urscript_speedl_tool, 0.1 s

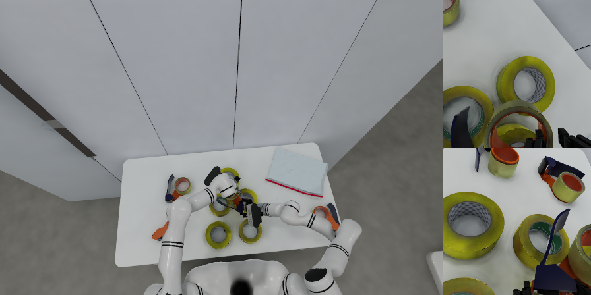R 85 1278 295, -53 81 24, -7 -32 94, 51. L 45 1226 404, 13 93 34, 58 -35 73, 18. Camera 1397, -1 90 45, 100 2 0

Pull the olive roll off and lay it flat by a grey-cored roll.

speedl(in_tool([0.000, 0.000, 0.000, 0.00, 0.00, 0.00]), a=5) # right
rq_move(213) # right
speedl(in_tool([-0.011, -0.002, 0.007, 0.00, 0.00, 0.00]), a=5) # left
rq_move(192) # left
